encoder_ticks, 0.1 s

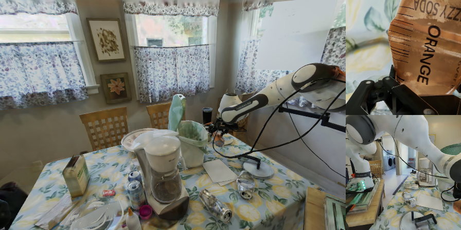R joints -65 65 39 -79 -46 144 34, 648 -434 73, 27 -5 -96, 71 68 16, 74. Camera 230 476 639, 63 -69 -36, -75 -65 -6
1305,2784,2497,1150,1529,3684,2436,74

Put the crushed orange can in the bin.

1254,2673,2560,1059,1569,3630,2442,35
